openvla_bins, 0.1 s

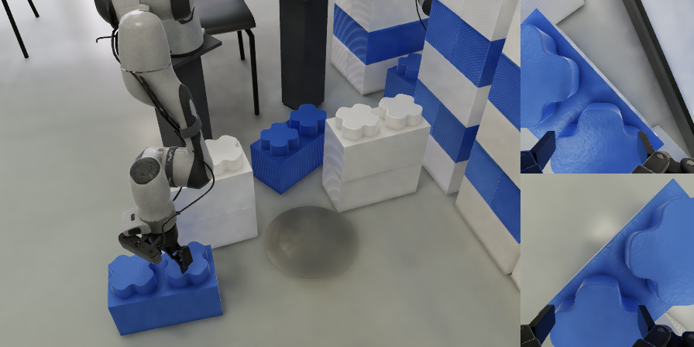R -239 242 1400, 5 72 69, -83 -35 42, 88. L 717 -428 2037, 6 67 74, 98 11 -19, 88. Camera 1367, -5 -72 -69

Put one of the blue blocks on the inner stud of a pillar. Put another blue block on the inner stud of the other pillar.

128 134 132 128 128 128 254 130 133 133 128 129 129 254
